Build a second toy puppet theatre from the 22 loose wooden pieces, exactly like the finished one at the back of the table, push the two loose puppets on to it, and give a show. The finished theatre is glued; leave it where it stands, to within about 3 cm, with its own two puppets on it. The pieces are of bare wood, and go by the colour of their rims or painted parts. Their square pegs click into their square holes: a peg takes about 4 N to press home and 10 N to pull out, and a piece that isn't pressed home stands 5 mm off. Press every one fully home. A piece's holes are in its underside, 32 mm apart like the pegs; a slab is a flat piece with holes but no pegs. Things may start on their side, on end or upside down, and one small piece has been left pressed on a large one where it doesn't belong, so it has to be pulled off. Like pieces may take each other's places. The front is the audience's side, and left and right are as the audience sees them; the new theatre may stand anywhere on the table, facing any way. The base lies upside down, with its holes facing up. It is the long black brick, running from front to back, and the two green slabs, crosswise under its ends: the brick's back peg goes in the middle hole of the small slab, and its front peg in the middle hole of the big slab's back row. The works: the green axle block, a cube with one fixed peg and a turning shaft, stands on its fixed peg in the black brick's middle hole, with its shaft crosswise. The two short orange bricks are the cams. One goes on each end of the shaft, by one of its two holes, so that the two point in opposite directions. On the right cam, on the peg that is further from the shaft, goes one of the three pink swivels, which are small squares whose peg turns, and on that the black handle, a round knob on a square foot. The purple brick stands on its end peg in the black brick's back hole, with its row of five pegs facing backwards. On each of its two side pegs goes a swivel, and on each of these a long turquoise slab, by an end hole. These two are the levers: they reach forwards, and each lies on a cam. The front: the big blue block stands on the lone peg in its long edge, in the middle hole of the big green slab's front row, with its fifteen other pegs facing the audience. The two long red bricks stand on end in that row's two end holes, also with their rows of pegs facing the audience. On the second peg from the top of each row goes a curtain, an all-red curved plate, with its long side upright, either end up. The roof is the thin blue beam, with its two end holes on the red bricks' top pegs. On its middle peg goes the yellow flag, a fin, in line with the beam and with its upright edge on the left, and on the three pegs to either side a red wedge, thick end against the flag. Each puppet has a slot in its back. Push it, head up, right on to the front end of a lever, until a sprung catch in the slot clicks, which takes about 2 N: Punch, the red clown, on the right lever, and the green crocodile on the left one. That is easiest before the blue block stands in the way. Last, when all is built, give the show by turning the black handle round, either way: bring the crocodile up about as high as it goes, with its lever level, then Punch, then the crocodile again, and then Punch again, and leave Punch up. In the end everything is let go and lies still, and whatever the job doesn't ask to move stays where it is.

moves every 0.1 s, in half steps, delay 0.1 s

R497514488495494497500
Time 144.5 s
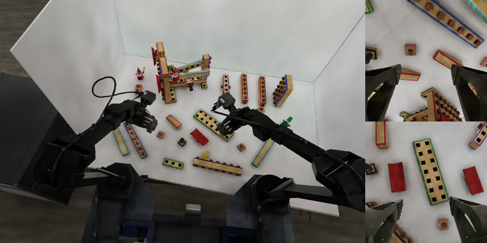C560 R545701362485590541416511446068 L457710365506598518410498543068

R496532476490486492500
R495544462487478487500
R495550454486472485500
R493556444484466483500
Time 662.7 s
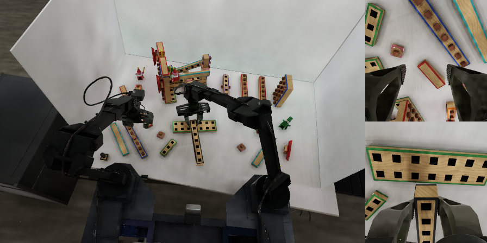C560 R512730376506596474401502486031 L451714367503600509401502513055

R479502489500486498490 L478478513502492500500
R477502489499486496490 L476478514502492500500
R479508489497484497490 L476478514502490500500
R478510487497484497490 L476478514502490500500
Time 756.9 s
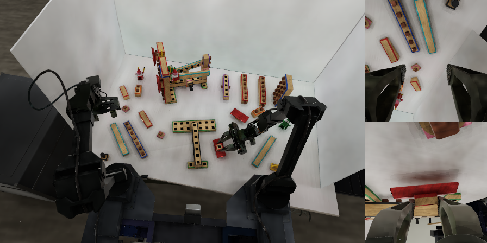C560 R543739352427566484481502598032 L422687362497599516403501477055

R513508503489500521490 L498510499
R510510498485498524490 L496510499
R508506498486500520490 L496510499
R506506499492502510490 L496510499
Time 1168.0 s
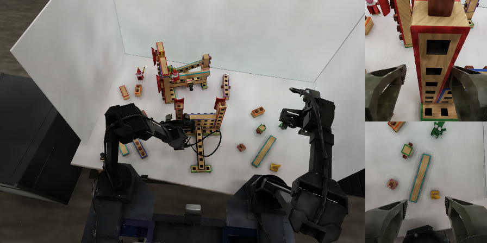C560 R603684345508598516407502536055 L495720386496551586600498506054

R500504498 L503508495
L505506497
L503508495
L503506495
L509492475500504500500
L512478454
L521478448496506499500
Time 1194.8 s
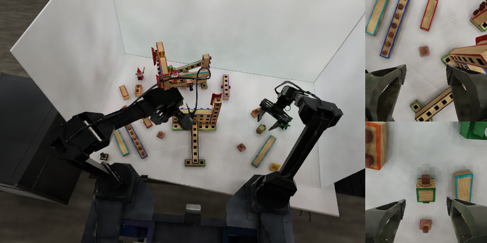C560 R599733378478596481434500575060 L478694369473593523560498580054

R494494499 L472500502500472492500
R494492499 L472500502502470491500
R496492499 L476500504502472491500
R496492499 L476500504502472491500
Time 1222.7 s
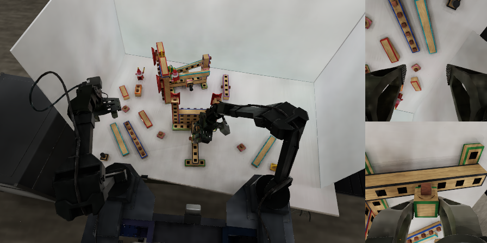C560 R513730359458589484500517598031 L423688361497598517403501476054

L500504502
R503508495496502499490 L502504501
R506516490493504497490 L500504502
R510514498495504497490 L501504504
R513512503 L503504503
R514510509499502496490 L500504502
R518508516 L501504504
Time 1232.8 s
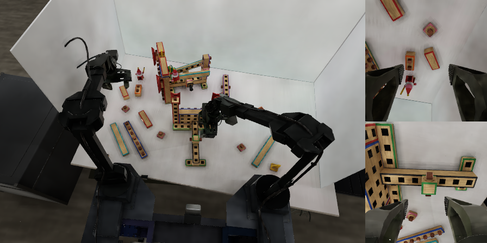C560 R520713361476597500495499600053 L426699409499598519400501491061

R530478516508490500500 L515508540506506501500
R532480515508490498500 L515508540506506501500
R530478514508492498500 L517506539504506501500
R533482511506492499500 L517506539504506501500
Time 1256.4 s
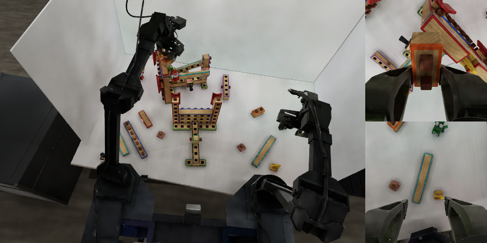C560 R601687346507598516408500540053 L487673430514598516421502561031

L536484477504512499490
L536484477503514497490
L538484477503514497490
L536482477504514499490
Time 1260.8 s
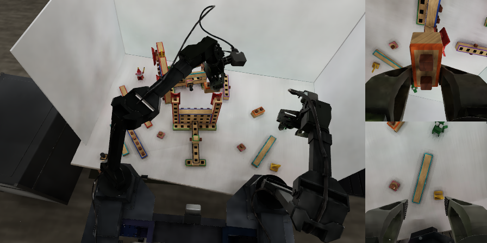C560 R601687346507598516408500540053 L534672388522597501486502599031

L528488461501516496490
L526488463501514496490
L524488464501514496490
L519488469501512498490
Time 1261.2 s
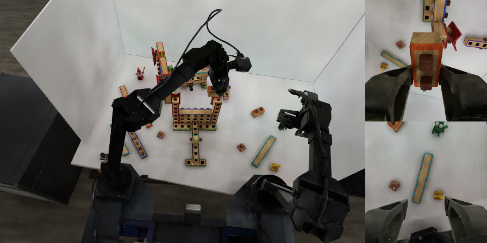C560 R601687346507598516408500540053 L538672383523597499493503600031

L519490467501514498490
L519490465501514498490
L522492462501514496490
L521492460501514496490
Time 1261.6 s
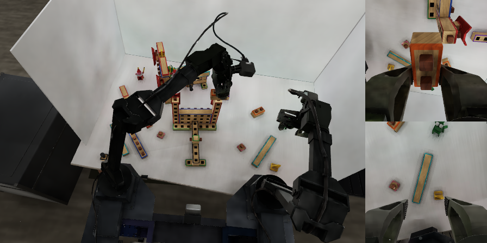C560 R601687346507598516408500540053 L540672378523597498500502600031

L521494460501514496490
L521492460501516498490
L522494462501516498490
L519492467500512498490
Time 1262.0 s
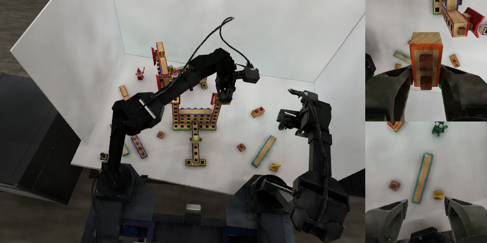C560 R601687346507598516408500540053 L543673373523597496508502600031

L517496469499510496490
L517504469499512496490
L520508464499514496490
L520504462501514496490
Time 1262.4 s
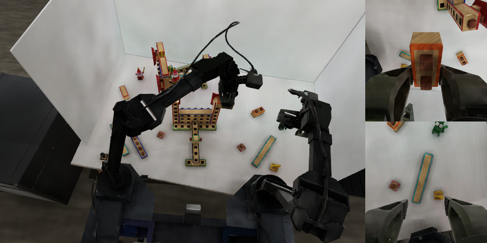C560 R601687346507598516408500540053 L546674369523597494514503599031

L520506464501514498490
L522504462501514496490
L520506464499514496490
L519504467499512496490
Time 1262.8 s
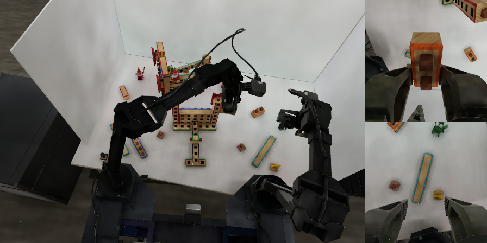C560 R601687346507598516408500540053 L548677364523597493521502598031

L516510472500510498490
L515516478500508498490
L515522478500508498490
L517526477500508498490
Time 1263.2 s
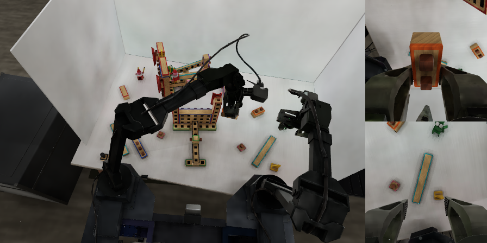C560 R601687346507598516408500540053 L551679361524597492526502597031

L516532480498506500490
L517534477498506499490
L517538477498508500490
L517538477498510500490
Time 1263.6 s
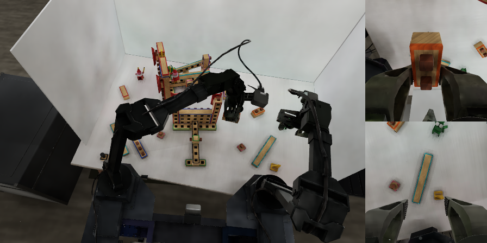C560 R601687346507598516408500540053 L552684359524597491528502596031

L512528481496506501490
L511530485
L509534486498504500490
L511540487
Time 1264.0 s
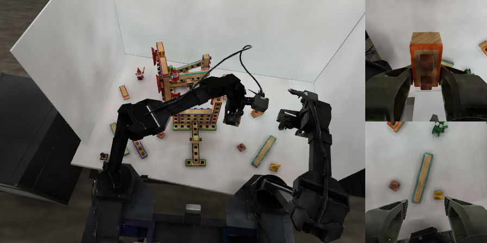C560 R601687346507598516408500540053 L553688357524597490530502595031

L511540485
L510540483498506500490
L511542485498506500490
L510544483
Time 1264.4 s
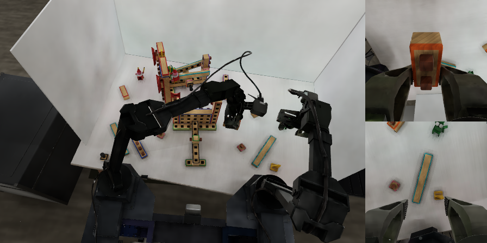C560 R601687346507598516408500540053 L554694357524596490532502595031

L509536484
L507538486
L505538486
L506542490
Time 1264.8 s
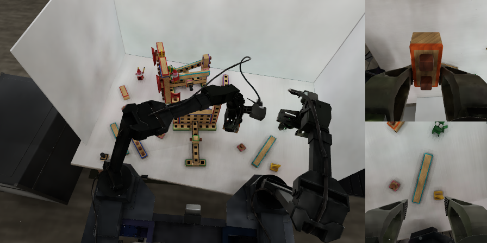C560 R601687346507598516408500540053 L555699356524596490532502595031

L504542491
L504540489
L503542487
L503542487
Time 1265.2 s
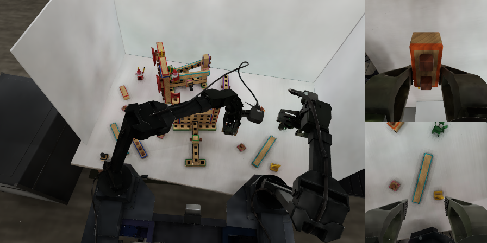C560 R601687346507598516408500540053 L555705356524596490532502595031

L506538488
L504538489
L501538487
L501540485
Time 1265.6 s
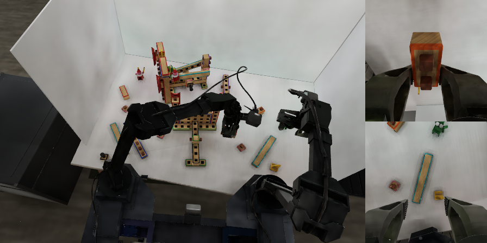C560 R601687346507598516408500540053 L555711356524596489532502595031

L499542486
L497542486
L497542488
L499540488
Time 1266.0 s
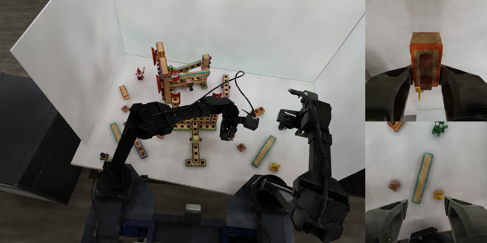C560 R601687346507598516408500540053 L554716355524596489533502595031

L501538487
L497538488
L495540489
L493540489
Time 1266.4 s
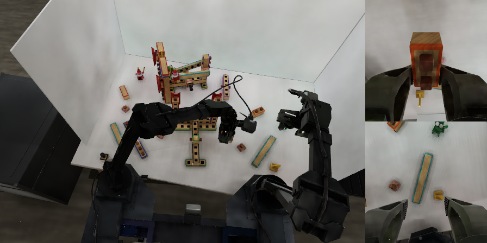C560 R601687346507598516408500540053 L553722355524596489533502594031

L493538489500500502490
L493538489
L496534491
L497534488
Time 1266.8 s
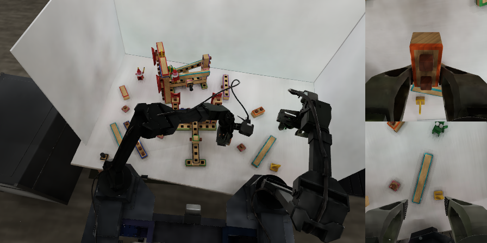C560 R601687346507598516408500540053 L552727355524597490532502595031

L497530486
L495530489
L497524486
L497524488
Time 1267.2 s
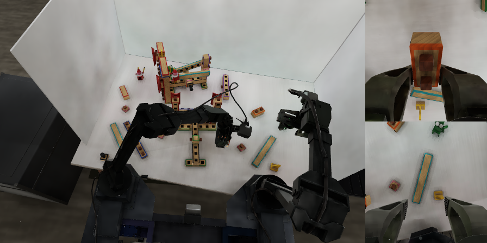C560 R601687346507598516408500540053 L551731354524597490532502595031

L500522490
L500522490
L500520492
L499520488
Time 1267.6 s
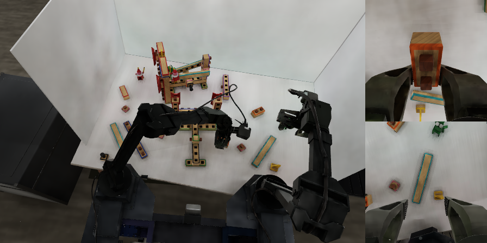C560 R601687346507598516408500540053 L551734354524597490532502595031

L500518490
L502520489
L500520490
L502520489
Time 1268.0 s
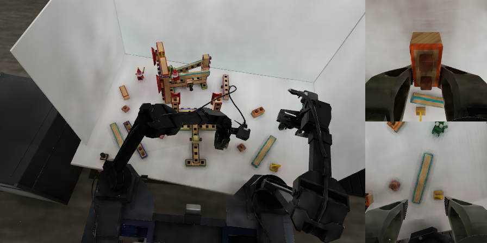C560 R601687346507598516408500540053 L551736354524597490532502595031

L502516489
L500520490
L497518488
L500520492
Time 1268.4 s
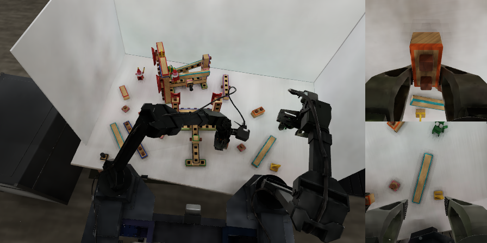C560 R601687346507598516408500540053 L551738354524597490532502595031

L498518490
L498514492
L500508492
L500508492
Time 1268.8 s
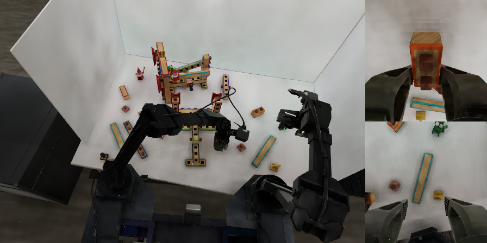C560 R601687346507598516408500540053 L551739354524597490532502595031

L500508492
L500506492
L502508489
L500506492
L500506492
L498510490
L500506492
L500506492
L500506492
L500508490
L498510490
L498508492
L500506492
L500504492
L500504492
L503504493
L502504491
L500506492
L501504494
L500504492
L500504492
L502504491
L502510491
L500516492
L498518492
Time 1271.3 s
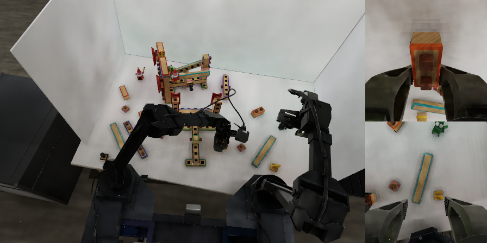C560 R601687346507598516408500540053 L551740353523597490532502595031

L499514494
L499512496
L501512494
L500510498498502500490
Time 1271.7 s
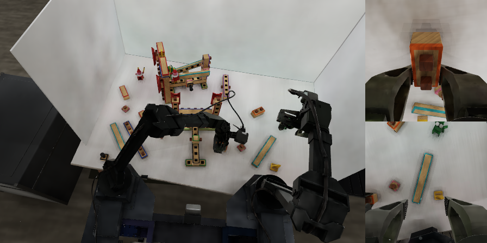C560 R601687346507598516408500540053 L550743353523597490532502595031

L499510496
L500512498
L500510498
L500508500
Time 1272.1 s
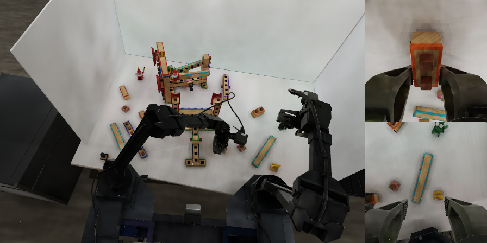C560 R601687346507598516408500540053 L550745352523597488533504594031

L498510500
L498510499
L495512497
L498510499
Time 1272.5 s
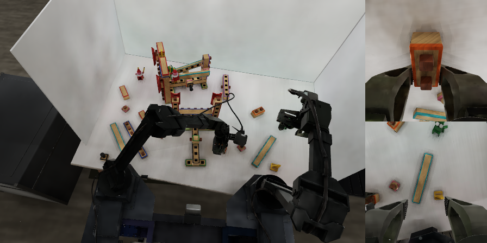C560 R601687346507598516408500540053 L550746352523597488533503594031

L496510499
L493512497
L496512499
L493512497
L496510499
L493512497
L495512497
L495510497
L496510499
L496510499499500502525
L493512497499500504525
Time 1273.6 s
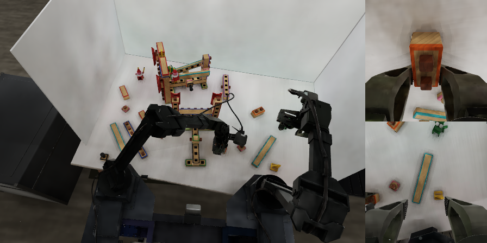C560 R601687346507598516408500540053 L550746352524596489533503594033

L498506499499500502521
hold
hold
L502498501
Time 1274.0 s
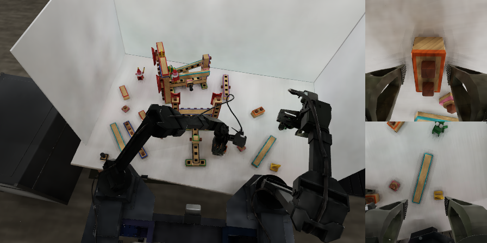C560 R601687346507598516408500540053 L549747351522597488534504594055

hold
L505496503
hold
L503472505
L505444505501500498500
L516408509503500495507
L528380514504500493506
L527362512503500493500
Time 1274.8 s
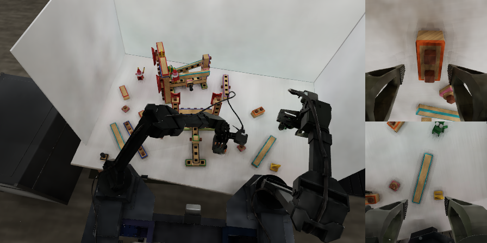C560 R601687346507598516408500540053 L549740351521597487534505594060

L523354511503500493500
L509350514
L495354524501498498500
L470364540500496498500
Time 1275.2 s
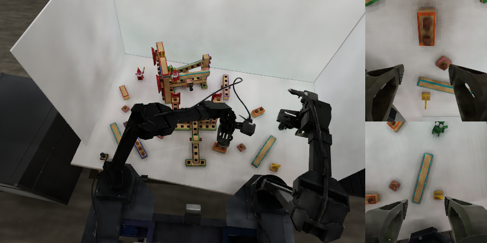C560 R601687346507598516408500540053 L551719352521597486535505594061

L447378555497496497500
L449412553497496497500
L461442542497496497500
L475458524
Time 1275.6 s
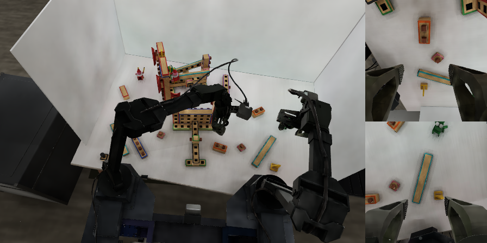C560 R601687346507598516408500540053 L543704359520597484533509594061

L482462519
L481460523501500494500
L474466522
L471468527499498496500
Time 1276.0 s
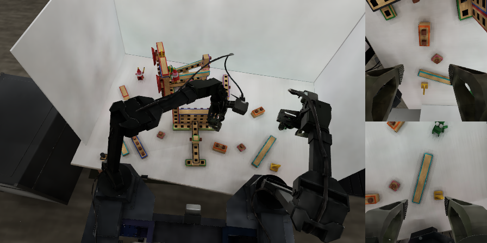C560 R601687346507598516408500540053 L539700361521596482534510594061

L476472520
L475474518497498497500
L472478519
L467478518498498499500
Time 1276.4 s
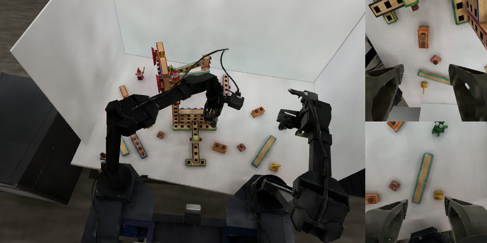C560 R601687346507598516408500540053 L535697364521596481534511593061

L468478520497498497500
L465480518
L467480518497498497500
L465482518496498499500
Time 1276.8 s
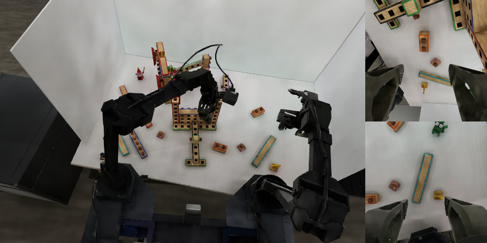C560 R601687346507598516408500540053 L530696367522595479534513593061

L471482515
L470482513497500497500
L469478516
L465482516497498495500
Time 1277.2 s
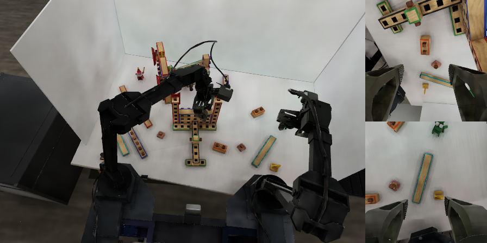C560 R601687346507598516408500540053 L526694369522595476535515593061

L465482516497498495500
L465484516497498495500
L465484516495498497500
L464480514
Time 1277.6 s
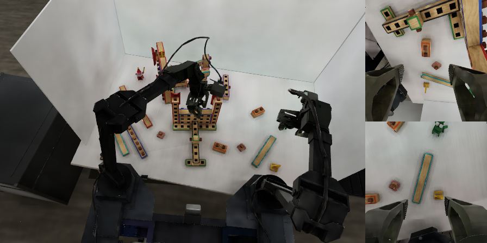C560 R601687346507598516408500540053 L520693372524594474535517592061

L472484511497500497500
L470484511499500494500
L467486510497500495500
L464482513497498495500
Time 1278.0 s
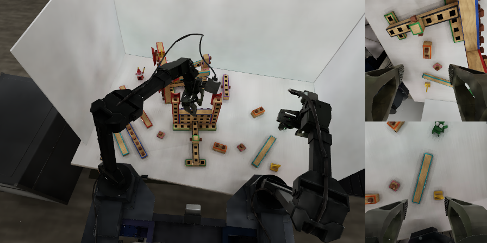C560 R601687346507598516408500540053 L516692373525593472536518592061

L463484511497498495500
L464484513497498495500
L465484508496500493500
L465486510497500495500
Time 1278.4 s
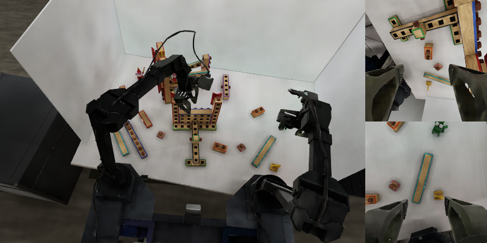C560 R601687346507598516408500540053 L510690375527591470536520591061

L469486509
L469486507499498494500
L468484505498500492500
L464482506498498492500
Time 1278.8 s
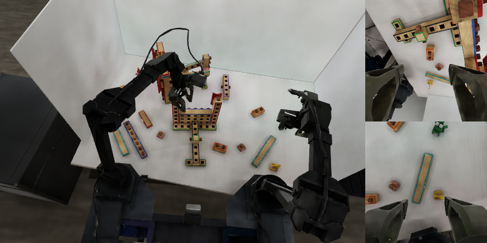C560 R601687346507598516408500540053 L505689377529590468537520591061

L464484506496498491500
L464486504496500493500
L464486504496500493500
L464484504496500493500
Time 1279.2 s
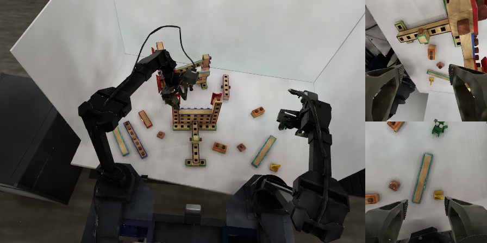C560 R601687346507598516408500540053 L499687378533588466538520590061

L470486503496500493500
L468486503498498492500
L467484501500498492500
L466486502498498490500
